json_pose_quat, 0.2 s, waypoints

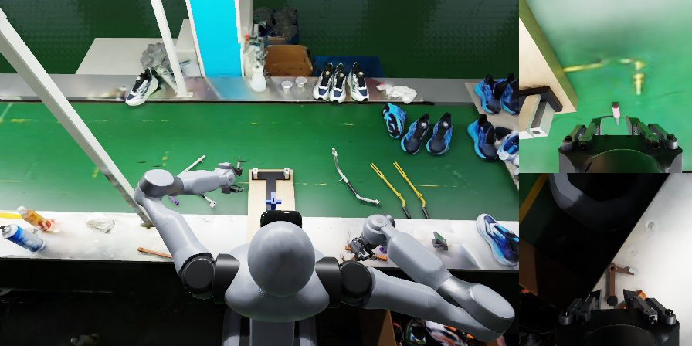R 195 -354 78, -2 2 -100, 83 56 0, 33. L 669 191 36, 66 -9 -74, 14 99 0, 35. Camera -192 33 1330, 54 2 -84, 3 -100 -1
{"right": {"position": [0.195, -0.354, 0.078], "rotation": [0.014, -0.468, -0.884, -0.005], "gripper": 0.033}, "left": {"position": [0.669, 0.191, 0.036], "rotation": [0.358, 0.068, 0.931, -0.025], "gripper": 0.035}}

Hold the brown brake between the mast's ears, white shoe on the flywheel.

{"right": {"gripper": 0.032}, "left": {"position": [0.673, 0.193, 0.041], "rotation": [0.343, 0.019, 0.939, -0.009], "gripper": 0.034}}
